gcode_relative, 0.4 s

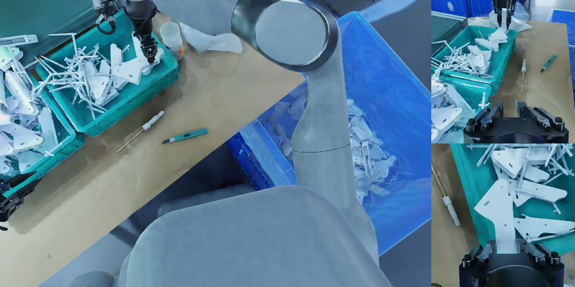R 570 56 118, -6 11 -99, 99 15 -4, 33. L 290 361 181, 51 -57 -64, -75 -67 0, 21. Camera 109 -25 857, 23 -6 -97, -23 -97 0

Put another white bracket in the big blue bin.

T1 G91 G1 X-4.1 Y-3.1 Z2.6 A0.0 B0.5 C-0.9 S11.2
T2 G91 G1 X0.0 Y0.0 Z0.0 A0.0 B0.0 C0.0 S22.0
